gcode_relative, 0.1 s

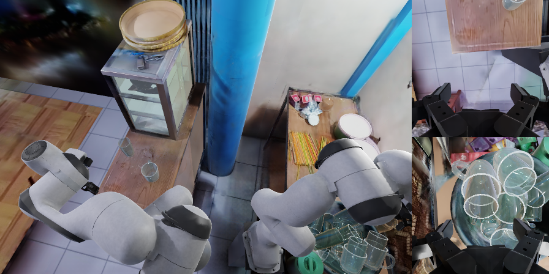R 42 -699 212, -38 11 -92, 28 96 0, 85. L 91 538 335, 2 2 -100, -26 -97 -2, 85. Camera -199 47 1207, 54 3 -84, 5 -100 0

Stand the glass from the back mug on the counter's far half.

T1 G91 G1 X-0.8 Y0.9 Z-3.8
